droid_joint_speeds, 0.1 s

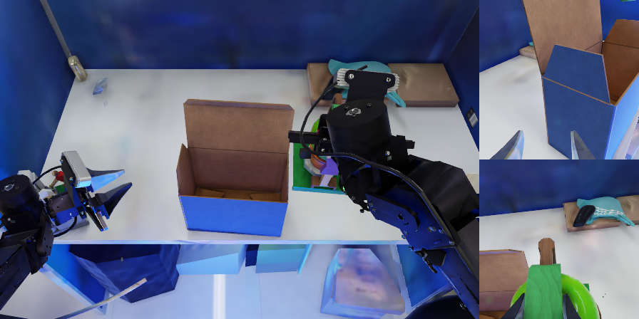R joints 36 82 106 -54 37 22, 370 -176 407, 90 -10 -43, -13 -99 -4, 22. L joints 9 91 49 27 67 15, 405 214 209, 53 -85 -9, -85 -53 1, 32. Camera -6 3 854, 57 -3 -82, -6 -100 0

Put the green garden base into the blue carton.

[0.40, 0.42, 0.46, -0.18, 0.36, 0.21, 1.00, 0.00, 0.00, 0.00, 0.00, 0.00, 0.00, 0.64]
